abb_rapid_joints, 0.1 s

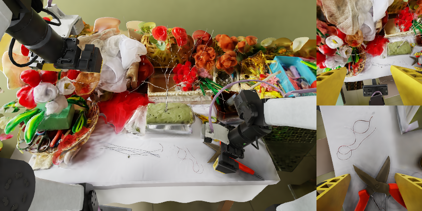R joints 9 88 40 -36 -24 -73, 229 -123 14, 2 43 -90, 99 -10 -2, 94. L joints 12 76 97 -83 6 12, 270 269 303, 47 -1 -88, -2 -100 0, 94. Camera -81 14 568, 67 10 -74, 11 -99 -4
T_ROB_R: MoveAbsJ [9.2,88.3,40.3,-36.1,-24.5,-73.5], vmax, fine, tool0;
T_ROB_R: g_MoveTo 94.4;
T_ROB_L: MoveAbsJ [12.3,75.8,96.6,-83.2,6.4,11.6], vmax, fine, tool0;
T_ROB_L: g_MoveTo 94.4;

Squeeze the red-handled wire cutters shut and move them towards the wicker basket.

T_ROB_R: MoveAbsJ [9.1,88.4,40.9,-35.6,-22.5,-72.9], vmax, fine, tool0;
